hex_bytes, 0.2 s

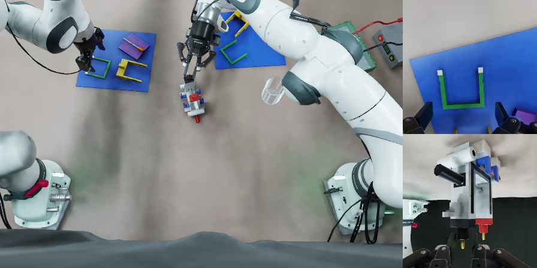R -30 1000 516, -27 26 -93, 96 0 -28, 25. L -370 1085 611, 3 100 -1, 32 0 95, 88. Camera 1146, 1 96 29, 100 -1 0

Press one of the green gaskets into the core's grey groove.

800800800800800800B5A81A80380C7F98117B2000
